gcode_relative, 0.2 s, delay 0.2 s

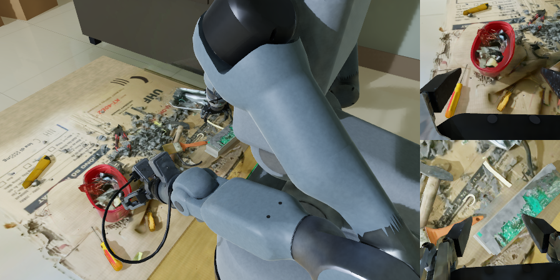R 310 -254 115, 22 -32 -92, -75 -66 5, 72. L 290 214 209, 79 -11 -61, -14 -99 0, 101. Camera -171 566 892, 39 -62 -68, -85 -53 0

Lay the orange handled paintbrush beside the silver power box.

T1 G91 G1 X11.1 Y15.0 Z-0.5 A-0.1 B1.0 C14.4 S59.2
